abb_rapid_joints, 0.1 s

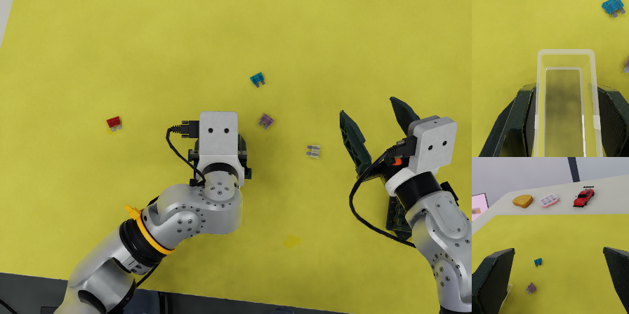R joints -18 -57 -9 -17 81 38 -1, 356 -174 160, 86 47 -21, 40 -86 -31, 72. L joints -48 8 -34 2 -77 41 81, 344 14 20, 71 6 -71, 7 -100 -1, 37. Camera 106 -26 992, 21 2 -98, 8 -100 0
T_ROB_R: MoveAbsJ [-18.5,-57.0,-8.7,-16.6,80.7,37.8,-0.9], vmax, fine, tool0;
T_ROB_R: g_MoveTo 71.6;
T_ROB_L: MoveAbsJ [-47.5,8.4,-34.4,2.1,-76.6,41.3,80.5], vmax, fine, tool0;
T_ROB_L: g_MoveTo 37.2;

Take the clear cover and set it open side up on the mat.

T_ROB_R: g_MoveTo 72.2;
T_ROB_L: MoveAbsJ [-47.2,8.5,-34.3,2.3,-76.8,41.8,80.0], vmax, fine, tool0;
T_ROB_L: g_MoveTo 52.1;
